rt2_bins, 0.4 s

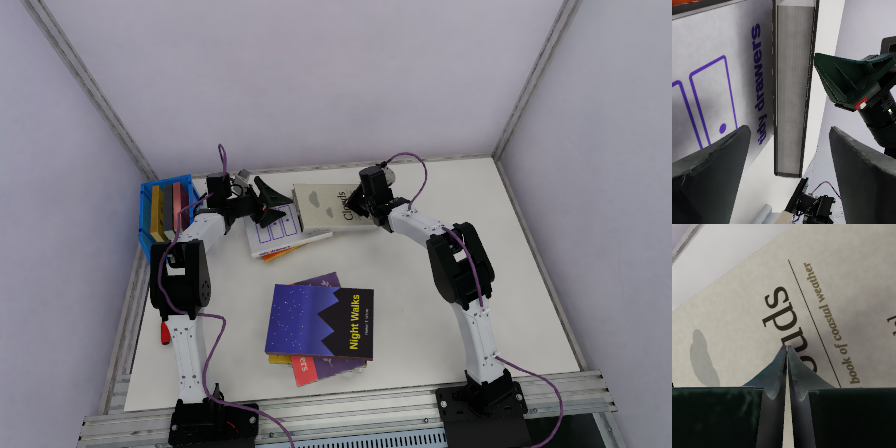R 558 -48 75, 76 29 -59, -24 -71 -66, 0. L 534 135 105, 46 -80 -39, 8 -40 91, 57. Camera -101 14 976, 54 -2 -84, -7 -100 -2

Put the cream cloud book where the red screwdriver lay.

0 129 130 121 128 129 128 253 128 128 128 128 128 128 87
